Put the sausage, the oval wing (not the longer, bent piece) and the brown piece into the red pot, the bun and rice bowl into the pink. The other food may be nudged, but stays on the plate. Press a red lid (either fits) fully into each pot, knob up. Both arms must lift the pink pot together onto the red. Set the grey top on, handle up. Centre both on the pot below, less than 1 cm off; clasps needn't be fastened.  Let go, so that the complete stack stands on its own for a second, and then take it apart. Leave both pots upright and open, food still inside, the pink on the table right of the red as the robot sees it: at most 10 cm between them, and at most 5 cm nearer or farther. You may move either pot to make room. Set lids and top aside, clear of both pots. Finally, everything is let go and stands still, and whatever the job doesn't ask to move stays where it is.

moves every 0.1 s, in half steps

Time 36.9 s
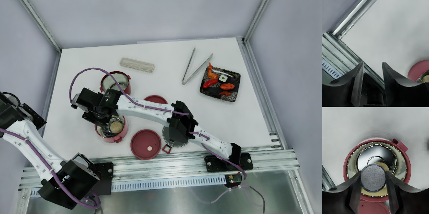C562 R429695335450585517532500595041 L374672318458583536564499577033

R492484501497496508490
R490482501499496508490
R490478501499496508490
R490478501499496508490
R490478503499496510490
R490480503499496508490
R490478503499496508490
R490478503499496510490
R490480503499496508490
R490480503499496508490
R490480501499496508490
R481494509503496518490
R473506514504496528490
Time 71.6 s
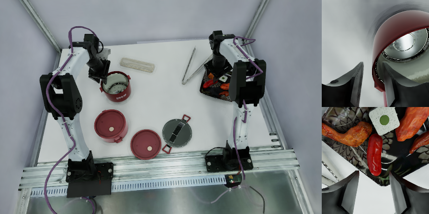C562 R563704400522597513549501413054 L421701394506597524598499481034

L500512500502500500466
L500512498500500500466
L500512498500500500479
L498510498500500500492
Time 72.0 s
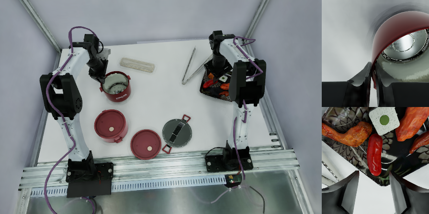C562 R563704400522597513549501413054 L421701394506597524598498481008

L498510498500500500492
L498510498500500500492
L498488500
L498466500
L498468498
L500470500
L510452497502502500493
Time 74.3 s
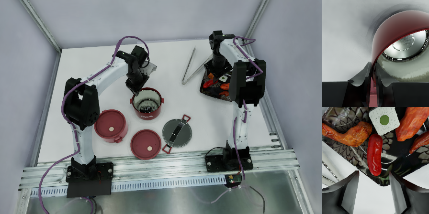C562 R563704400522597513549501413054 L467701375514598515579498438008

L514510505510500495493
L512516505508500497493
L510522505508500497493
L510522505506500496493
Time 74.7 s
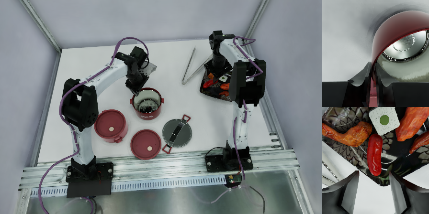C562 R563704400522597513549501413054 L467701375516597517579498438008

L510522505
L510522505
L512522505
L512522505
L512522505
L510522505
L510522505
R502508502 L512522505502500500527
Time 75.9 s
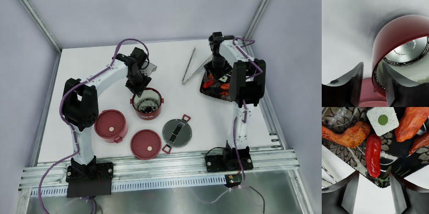C562 R563706399522597512549500413054 L467703376516597519579499438034

R506542506 L506510496
R504546506 L506482496
R504550506 L504456496
R504550506 L504430496
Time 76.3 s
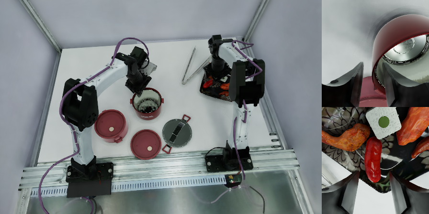C562 R563710399522597513549500413054 L468700376516597519579499438034

R506548506 L504412496
R506544506 L501438490
R504540506 L497466482
R504538504 L474476470496494502500
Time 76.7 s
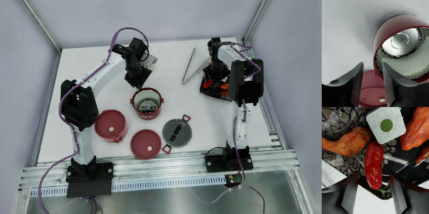C562 R563714399522597513549501413054 L468691378517596521579499438034

R504540502 L454464465500488500500
R504536500 L421444455506476496500
R504530502 L391422451514464493500
R504524502498496500460 L373414448521456491500
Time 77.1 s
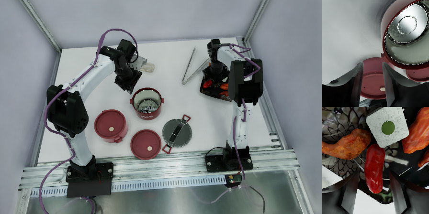C562 R563716400521597513549501413049 L456686370515596521584498446034

R504522502498496500460 L371418452525450492500
R506520500498496500469 L373436454525446492500
R504520500498498500485 L372450458524442494500
R504520500498498500485 L370462458522438495500
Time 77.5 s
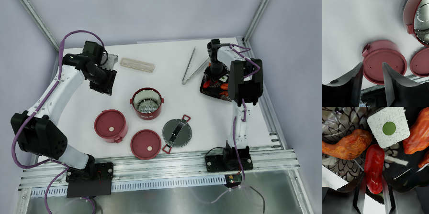C562 R563716400521597513550501413028 L435676361513593535595498470034

R504520500498498500485 L368466459524436498500
R504520500 L384482466522442499500
R504520500 L402496472518448501500
R504500500 L441502488514466501500
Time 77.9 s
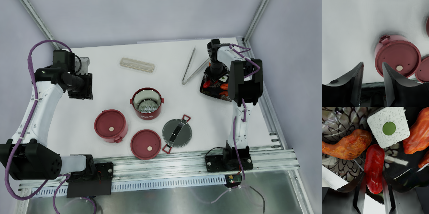C562 R563716400521597513550501413028 L417673354503590544600498497034

R504480500 L470504502510480503500
R504462500 L489500511508490503500
R504444502 L495498512508492503500
R504452502 L495498510506492502500
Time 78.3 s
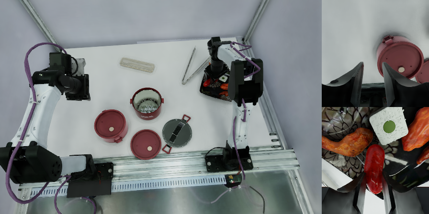C562 R563713400522597513550501413027 L415674354502589545600498501034

R504466498 L495498508506492502500
R491450491500492500490 L493498508506492502500
R479424489502486500490 L493498508506494502500
R437408478504460502490 L495498508506494502500
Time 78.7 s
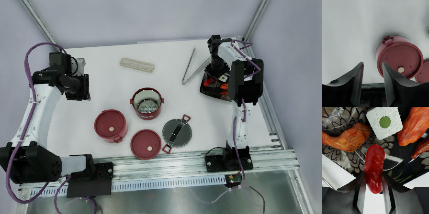C562 R562709399522597511552498414027 L415674354502589545600498501034

R398402463506434504490 L495498508506494502500
R369408449504414506490 L493498508506494502500
R361420443502404506490 L493498508506494502500
R370436437500400504490 L493498508506494504500
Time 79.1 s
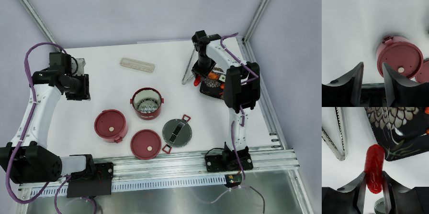C562 R542698392514597520581500441027 L415674354502589545600498501034

R378448438498400504490 L493498508506494504500
R380448440500398504490 L493498508506494504500
R378446442504398504490 L495498508506494502500
R373440448508396507490 L495498508506494502500
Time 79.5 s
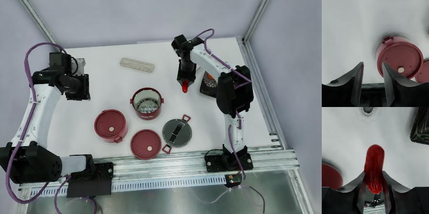C562 R523695382504598520599499486027 L415674354502589545600498501034

R371436450509396509490 L493498508506494502500
R369436451511396509490 L493498508506494502500
R369442449509396509490 L493498508506494502500
R367456447510398507490 L493498508506494504500
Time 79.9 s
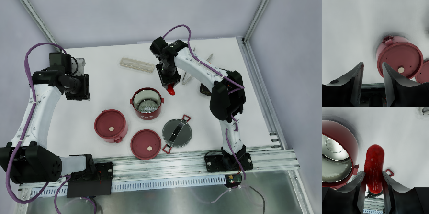C562 R502686373489597524593502536027 L415674354502589546600498501034

R365472445508398505490 L493498508506494504500
R377500450504412500490 L496498506504494502500
R389520453502422498490 L496498504504494502500
R432520472500450500490 L496500504504494502500
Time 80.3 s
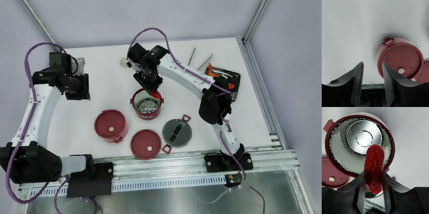C562 R483684364479596520570500572027 L415674355501589546600498502034

R467512490500470500490 L496498504504496502500
R488500503500486504490 L498498504504496502500
R493496510502492504490 L498498504504496502500
R493498510500496504490 L498498504504496502500
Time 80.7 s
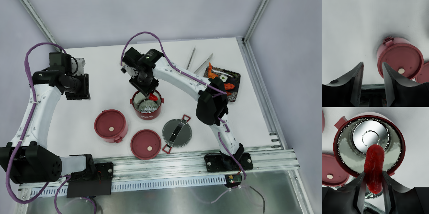C562 R480685362478596518563500578027 L415674355501589546600498502034

R493498510 L498498504504496502500
R493498510 L498498504504496502500
R493498512 L498498502
R493498512
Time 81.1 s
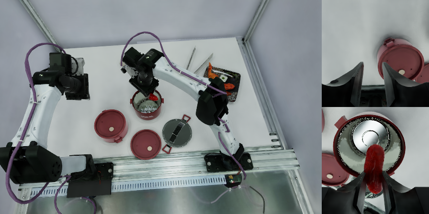C562 R480685362478596518563500578027 L414674355499588547600499504034

R491498511
R493500512
R493500512
R493502512
R493502512
R493502512
R493504512
R493504512
R493504510
R493504510
R493504510
R493504512
R493504512
R493504510
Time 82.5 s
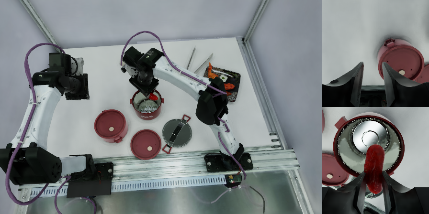C562 R480685362478596518563500578027 L414673355499588548600499504034

R493502510
R491500507
R491502507
R484516507500496504490
R474532506500494504490
R476560506502494504490
R478584507502496504490
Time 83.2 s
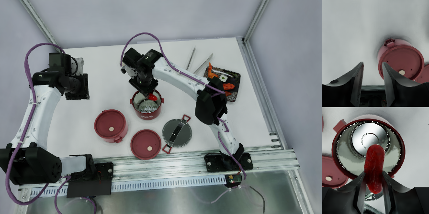C562 R480689363479596517563500578027 L414673355499588548600499504034

R484600507
R479592509503496508490
R471582514507496512490
R471580514507496512490
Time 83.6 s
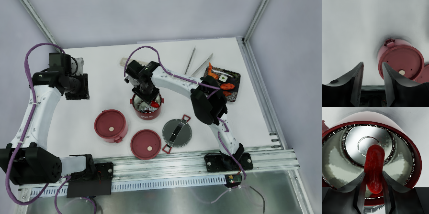C562 R481704362481597515563500578027 L414673355499588548600499504034

R471564514507496512490
R473552512505496510490
R477546511505496508490
R480544507504496506490
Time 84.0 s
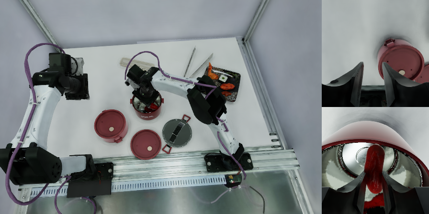C562 R480711363479596517562500578027 L414673355499588548600499504034

R484534503502498506490
R486526503
R488518501502496504514
R488514499502498504512
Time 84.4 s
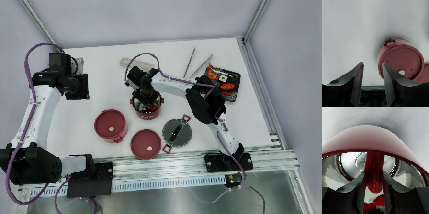C562 R479713364478596518562500578033 L414673355499588548600499504034

R490516499500498504510
R492516497
R492516497
R492516497
R492480497
R492446495
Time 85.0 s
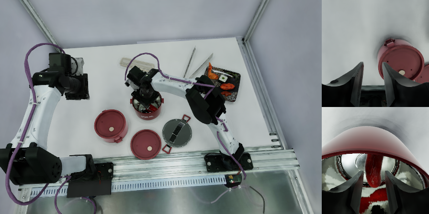C562 R479712364478596518562500578039 L414673355499588548600499504034

R492408497
R490374497
R496366494
R505372488
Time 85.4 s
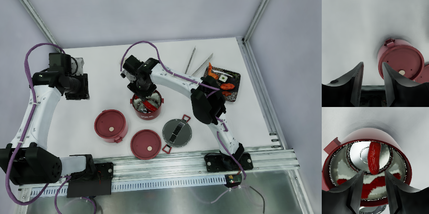C562 R476696366475595520562500578039 L414673355499588548600499504034

R511414483
R513456481494498496500
R551488491493494491514
R582492505493492490514
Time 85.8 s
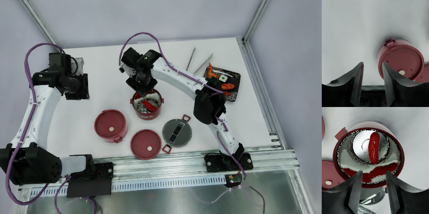C562 R477688365476595519562500578042 L414673355499588548600499504034

R625494522495482490510
R656482538499476492500
R669476547502470496500
R663478549504464498500
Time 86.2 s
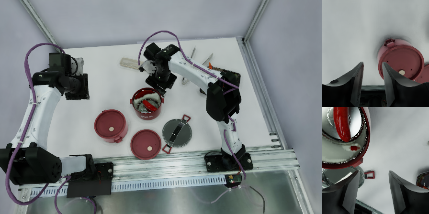C562 R504690370485598512557499582052 L414673355499588548600499504034

R655492546502460500500
R651506544500458502500
R651514546500458504500
R651514546502458506500
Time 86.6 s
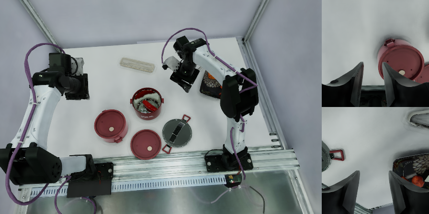C562 R531693377487599506547501588052 L414673355499588548600499504034

R649514548503458508500
R645514548505458510500
R645518548505458512500
R645524546505458514500
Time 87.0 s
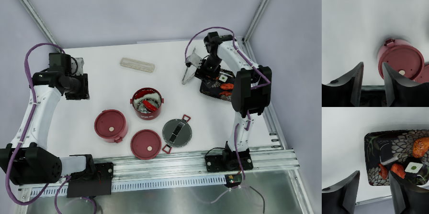C562 R554695384485599505537501593052 L414673355499588548600499504034

R643538543503458514500
R641548543501460514500
R621548544503466514500
R602544537503472514500
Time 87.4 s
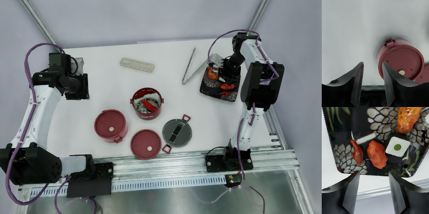C562 R581701392481598504526501597052 L414673355499588548600499504034

R553528521503478512500
R515514511501482512500
R486504503501486510500
R480498503499490510500
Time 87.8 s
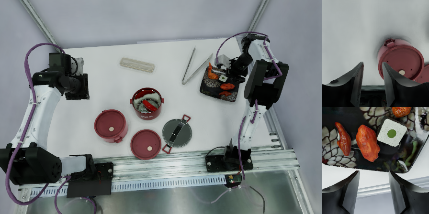C562 R590704394479598504520500598052 L414673355499588548600499504034

R480502501499494508500
R482502501499494508500
R482502499497496508500
R482504499497496508500
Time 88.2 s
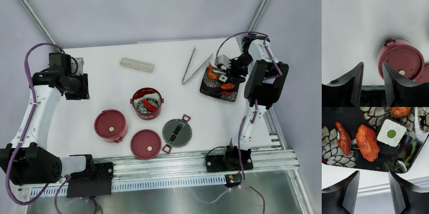C562 R590704394479598504518500598052 L414673355499588548600499504034

R482504499497496508500
R482502499497496508500
R482502499497496508500
R482504499497496508500
R482504501497496508500
R482504499497496508500
R482504499497496508500
R482504499497496508500
R482504499497496508500
R482504499497496508500
R482504499497496508500
R482504499497496508500
R484504499497498508500
R488504499498498506500
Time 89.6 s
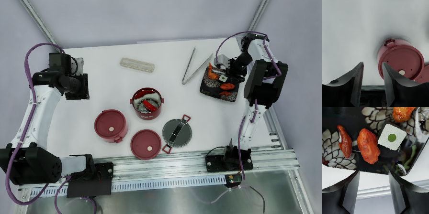C562 R589704394476597503517501599052 L414673355499588548600499504034

R492502499
hold
hold
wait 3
R498508496500498500505
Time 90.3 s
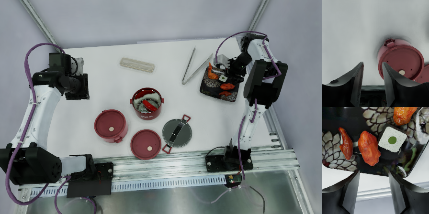C562 R588704394475597503517502599053 L414673355499588548600499504034

R497514492500496500505
R493520488500492500500
R491524483500492500500
R495528490502492500500
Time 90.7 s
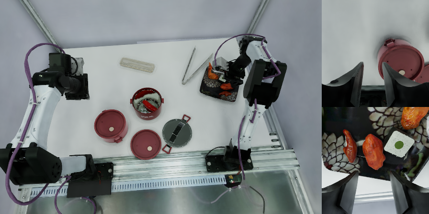C562 R587708392474597499514505599057 L414673355499588548600499504034

R498526498506496498500
R502526504508498499500
R502528504508500499500
R502528506508500499500
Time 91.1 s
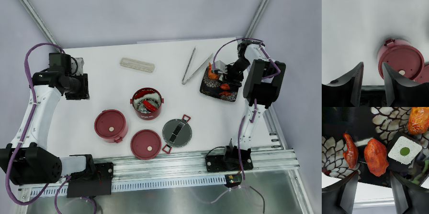C562 R587711391474597499512504599057 L414673355499588548600499504034

R502528506506500498500
R502526506
R502526504
R502530500
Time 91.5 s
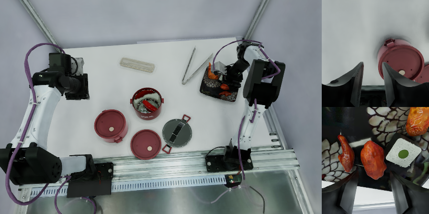C562 R587714392475597501512502599057 L414673355499588548600499504034

R500532498
R500532498
R500532498
R500526498
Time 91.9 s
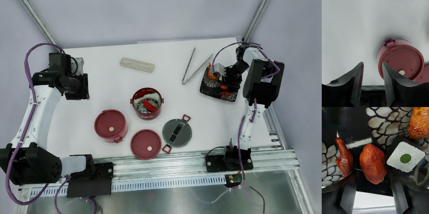C562 R587717392475597501512502599057 L414673355499588548600499504034

R500520498
R502516498502500500461
R500514496500500500461
R500514496500500500473
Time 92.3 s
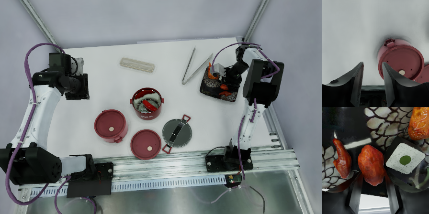C562 R587718393475597502512501599041 L414673355499588548600499504034

R500514494500500500478
R500514494500500500478
R500514494500500500478
R500494494
R500474494
R500454494
R500436494
R502440498
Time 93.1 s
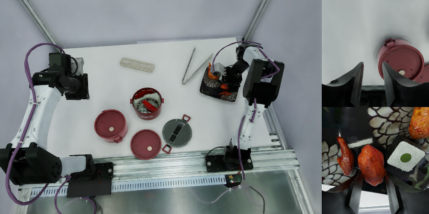C562 R587716392474597500512503599041 L414673355499588548600499504034

R502450500
R488436493
R475412490
R429400481504506494490
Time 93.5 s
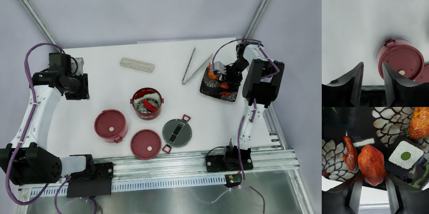C562 R584712391474597498511505599041 L414673355499588548600499504034

R388394471507512490490
R359402457505520488490
R351418444503526488490
R364436441501534488490
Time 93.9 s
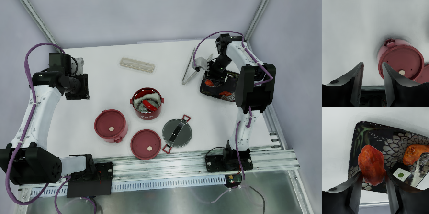C562 R560699387476597500510502599041 L414673355499588548600499504034

R374448442501542488490
R375450446503544488490
R373448452507546490490
R371446456510546495490
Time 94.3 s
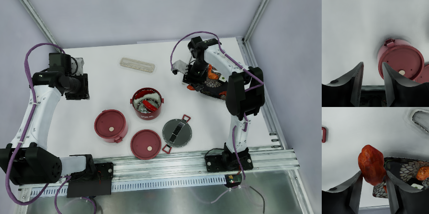C562 R536696377481598499521505598041 L414673355499588548600499504034

R368440463514548497490
R366436471518550501490
R361436473518550505490
R362450471514552507490
